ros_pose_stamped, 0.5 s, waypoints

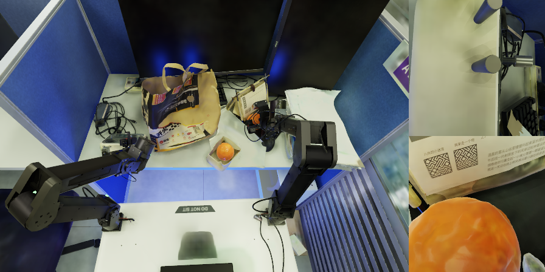R 415 -296 44, 60 19 -78, 29 -96 -1, 86. L 273 279 83, 70 49 -52, 60 -2 80, 46. Camera -193 -13 838, 56 -3 -83, -3 -100 2
right_pose: {position: {x: 0.4154, y: -0.2956, z: 0.0442}, orientation: {x: -0.933, y: -0.134, z: -0.329, w: 0.053}}
right_gripper: {position: 0.0861}
left_pose: {position: {x: 0.2727, y: 0.2795, z: 0.0826}, orientation: {x: 0.536, y: 0.686, z: 0.471, w: 0.144}}
left_gripper: {position: 0.0465}

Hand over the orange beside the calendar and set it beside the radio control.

right_pose: {position: {x: 0.4294, y: -0.2907, z: 0.0384}, orientation: {x: -0.930, y: -0.132, z: -0.339, w: 0.054}}
right_gripper: {position: 0.0333}
left_pose: {position: {x: 0.2603, y: 0.2791, z: 0.0456}, orientation: {x: 0.533, y: 0.688, z: 0.470, w: 0.147}}
left_gripper: {position: 0.0872}
